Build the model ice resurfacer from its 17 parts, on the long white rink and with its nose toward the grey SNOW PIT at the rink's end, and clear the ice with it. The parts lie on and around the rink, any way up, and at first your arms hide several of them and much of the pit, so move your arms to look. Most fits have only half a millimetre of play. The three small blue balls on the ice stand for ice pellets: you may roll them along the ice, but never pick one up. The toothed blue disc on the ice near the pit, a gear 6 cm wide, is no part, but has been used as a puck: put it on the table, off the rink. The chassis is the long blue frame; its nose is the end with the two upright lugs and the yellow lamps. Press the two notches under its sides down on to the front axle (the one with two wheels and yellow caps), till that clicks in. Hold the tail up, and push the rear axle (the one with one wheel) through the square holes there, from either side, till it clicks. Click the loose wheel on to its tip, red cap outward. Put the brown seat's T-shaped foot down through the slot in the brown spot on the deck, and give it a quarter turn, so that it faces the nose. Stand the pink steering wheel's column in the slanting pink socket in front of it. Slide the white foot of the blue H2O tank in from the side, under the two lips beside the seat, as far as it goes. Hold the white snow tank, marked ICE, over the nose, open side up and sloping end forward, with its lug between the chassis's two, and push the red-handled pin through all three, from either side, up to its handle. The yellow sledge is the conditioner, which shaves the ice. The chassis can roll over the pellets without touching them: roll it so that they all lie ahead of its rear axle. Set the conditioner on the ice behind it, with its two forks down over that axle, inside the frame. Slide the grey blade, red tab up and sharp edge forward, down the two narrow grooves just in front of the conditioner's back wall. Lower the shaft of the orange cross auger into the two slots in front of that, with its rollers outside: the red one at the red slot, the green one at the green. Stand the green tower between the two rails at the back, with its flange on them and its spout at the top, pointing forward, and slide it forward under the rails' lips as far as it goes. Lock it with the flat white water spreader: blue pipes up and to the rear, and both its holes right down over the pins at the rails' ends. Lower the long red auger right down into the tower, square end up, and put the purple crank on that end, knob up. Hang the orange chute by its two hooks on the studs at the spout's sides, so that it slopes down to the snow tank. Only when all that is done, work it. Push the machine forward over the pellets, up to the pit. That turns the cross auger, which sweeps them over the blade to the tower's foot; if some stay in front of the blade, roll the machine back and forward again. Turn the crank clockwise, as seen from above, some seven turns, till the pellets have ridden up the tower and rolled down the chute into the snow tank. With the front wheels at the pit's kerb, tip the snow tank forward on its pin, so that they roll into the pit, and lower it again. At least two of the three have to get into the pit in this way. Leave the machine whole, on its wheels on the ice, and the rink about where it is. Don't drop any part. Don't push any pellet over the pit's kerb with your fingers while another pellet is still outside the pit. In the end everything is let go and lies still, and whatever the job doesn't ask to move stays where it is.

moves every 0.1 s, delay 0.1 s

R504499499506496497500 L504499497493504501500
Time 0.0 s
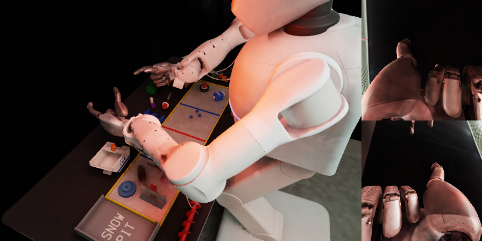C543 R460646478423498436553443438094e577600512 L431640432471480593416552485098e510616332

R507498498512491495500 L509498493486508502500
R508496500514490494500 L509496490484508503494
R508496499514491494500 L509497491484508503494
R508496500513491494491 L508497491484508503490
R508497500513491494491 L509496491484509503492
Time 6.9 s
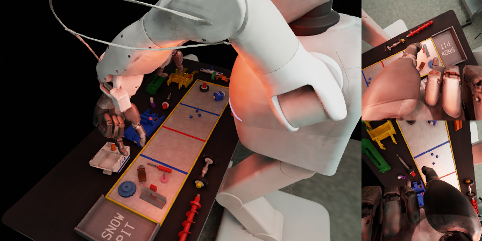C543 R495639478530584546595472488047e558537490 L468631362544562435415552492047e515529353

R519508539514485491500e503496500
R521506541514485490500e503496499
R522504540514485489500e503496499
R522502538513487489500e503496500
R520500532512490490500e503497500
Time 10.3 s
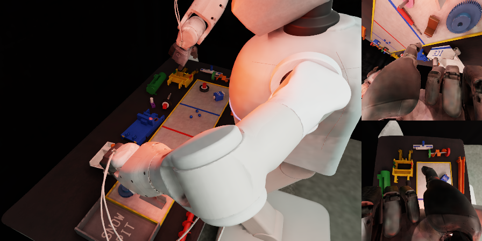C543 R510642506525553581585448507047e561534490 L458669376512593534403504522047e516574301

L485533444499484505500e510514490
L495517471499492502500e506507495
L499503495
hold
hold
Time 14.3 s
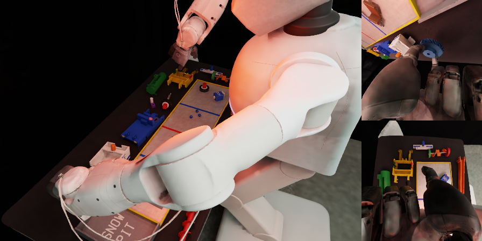C543 R510642506525553581585448507047e561534490 L420673360501595531401497513031e507587314

L490526507503499498490e495531523
L497525505503498497490e498528520
L500521502503498497490e500521514
L501514501502499498490e500514509
L501506501e500505503
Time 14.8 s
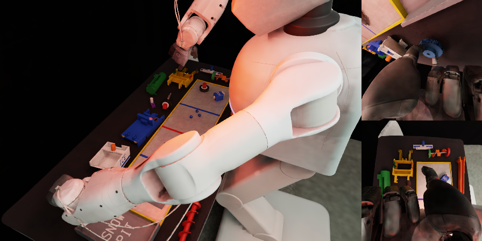C543 R510642506525553581585448507047e561534490 L418683361504593536400500510031e505599324

hold
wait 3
L500501500
L500503500
L500502500
L500502500
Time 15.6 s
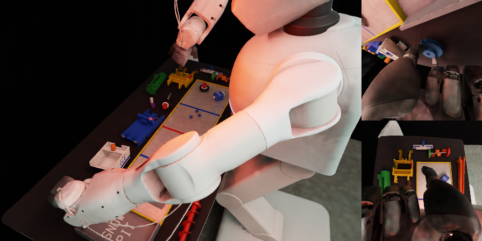C543 R510642506525553581585448507047e561534490 L418685362504593536400501509031e505601325

L500503500
L500503500
L500502500
L500503500
L500502500
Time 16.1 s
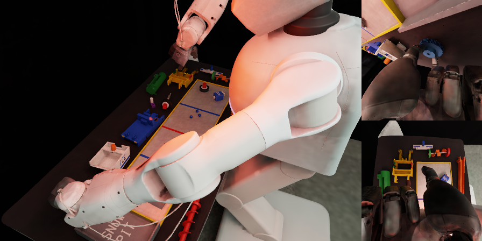C543 R510642506525553581585448507047e561534490 L418686361504593536400501509031e505602326

hold
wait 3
L500500500500500500515
L500500500500500500515
L500500500500500500513
hold
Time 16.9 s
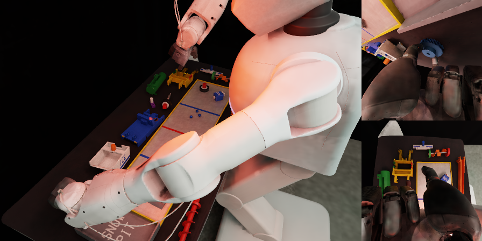C543 R510641506525553581585448507047e561534490 L418687361504593536400501509040e505602326

hold
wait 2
L500491497
L499482493
L501471499500500500496
L504464509
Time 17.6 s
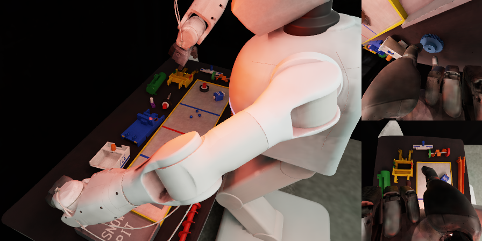C543 R510641506525553581585448507047e561534490 L418679361504593536400501510040e505597321

L504461511500499500495
L503461510
L504461511500500500494
L504462511500500500495
L502478505
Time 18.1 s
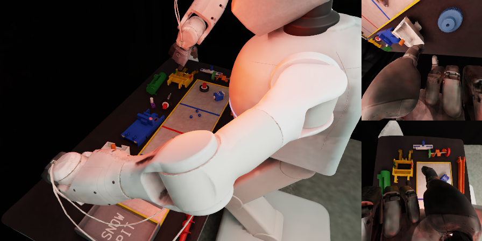C543 R510641506525553581585448507047e561534490 L421658368504593537400501509030e508586311

L500495500
hold
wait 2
L503501506499501500500e499499502
L512503526499504499500e496497506
L525506550499508497500e491494512
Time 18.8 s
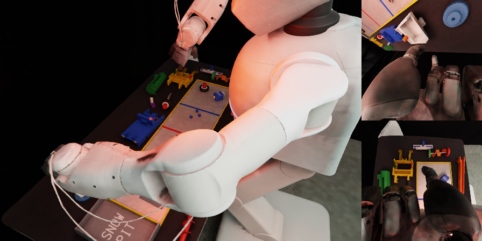C543 R510641506525553581585448507047e561534490 L422657371505593536401501511030e508583311

L541509567499511495500e488491518
L558511575497513494500e486487522
L573514572494515493500e486482526
L586518560491515493500e486479530
L595521541488514492500e489475531
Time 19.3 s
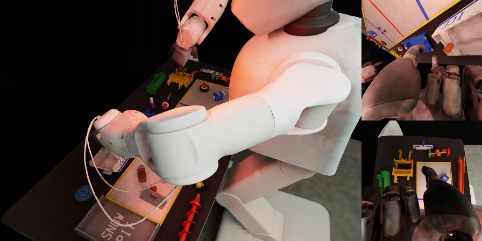C543 R510641506525553581585448507047e561534490 L458666409525594523408516534030e502575324

L597522518485513492500e491473532
L593522493482511493500e494471531
L584518473480509495500e498471530
L572514459479507496500e500473527
L558509452480505497500e502476524
